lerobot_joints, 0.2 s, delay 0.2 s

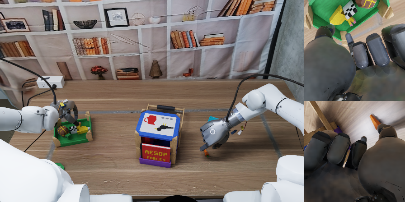R joints 4 -56 -75 -79 -113 56 -55, 480 -212 58, 34 2 -94, 7 -100 0, 32, tips -61 -143 232, -59 -185 231, -28 -136 138, -7 -141 132, 7 -152 120. L joints -53 60 155 -92 -23 11 20, 620 376 100, 3 -6 -100, 93 36 1, 29, tips -64 148 221, -64 185 220, -32 148 126, -15 158 120, 5 162 111. Camera -182 47 963, 73 -2 -68, -4 -100 -1
{"right_j1.pos": 4.3, "right_j2.pos": -56.3, "right_j3.pos": -75.0, "right_j4.pos": -78.8, "right_j5.pos": -113.1, "right_j6.pos": 55.8, "right_j7.pos": -54.7, "right_grip.pos": 34, "right_thumb_x.pos": -61.1, "right_thumb_y.pos": -142.6, "right_thumb_z.pos": 231.6, "right_index_x.pos": -59.2, "right_index_y.pos": -184.8, "right_index_z.pos": 230.9, "right_middle_x.pos": -28.1, "right_middle_y.pos": -136.2, "right_middle_z.pos": 137.7, "right_ring_x.pos": -6.8, "right_ring_y.pos": -140.8, "right_ring_z.pos": 132.5, "right_little_x.pos": 6.8, "right_little_y.pos": -152.2, "right_little_z.pos": 120.4, "left_j1.pos": -53.3, "left_j2.pos": 59.9, "left_j3.pos": 154.7, "left_j4.pos": -92.2, "left_j5.pos": -22.6, "left_j6.pos": 11.1, "left_j7.pos": 20.0, "left_grip.pos": 30, "left_thumb_x.pos": -64.5, "left_thumb_y.pos": 147.7, "left_thumb_z.pos": 220.5, "left_index_x.pos": -63.9, "left_index_y.pos": 185.2, "left_index_z.pos": 220.0, "left_middle_x.pos": -31.6, "left_middle_y.pos": 148.0, "left_middle_z.pos": 125.6, "left_ring_x.pos": -15.4, "left_ring_y.pos": 157.6, "left_ring_z.pos": 120.3, "left_little_x.pos": 4.6, "left_little_y.pos": 161.9, "left_little_z.pos": 111.2}

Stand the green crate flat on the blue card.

{"right_j1.pos": 4.3, "right_j2.pos": -56.3, "right_j3.pos": -75.0, "right_j4.pos": -78.8, "right_j5.pos": -113.1, "right_j6.pos": 55.8, "right_j7.pos": -54.7, "right_grip.pos": 35, "right_thumb_x.pos": -61.2, "right_thumb_y.pos": -142.9, "right_thumb_z.pos": 231.6, "right_index_x.pos": -59.2, "right_index_y.pos": -184.7, "right_index_z.pos": 230.9, "right_middle_x.pos": -28.2, "right_middle_y.pos": -136.2, "right_middle_z.pos": 137.6, "right_ring_x.pos": -6.8, "right_ring_y.pos": -140.8, "right_ring_z.pos": 132.4, "right_little_x.pos": 6.8, "right_little_y.pos": -152.2, "right_little_z.pos": 120.4, "left_j1.pos": -50.2, "left_j2.pos": 58.2, "left_j3.pos": 154.5, "left_j4.pos": -86.4, "left_j5.pos": -19.4, "left_j6.pos": 7.5, "left_j7.pos": 21.4, "left_grip.pos": 33, "left_thumb_x.pos": -64.0, "left_thumb_y.pos": 148.6, "left_thumb_z.pos": 220.3, "left_index_x.pos": -63.8, "left_index_y.pos": 185.1, "left_index_z.pos": 220.0, "left_middle_x.pos": -31.6, "left_middle_y.pos": 148.0, "left_middle_z.pos": 125.5, "left_ring_x.pos": -15.5, "left_ring_y.pos": 157.7, "left_ring_z.pos": 120.2, "left_little_x.pos": 4.6, "left_little_y.pos": 161.9, "left_little_z.pos": 111.2}
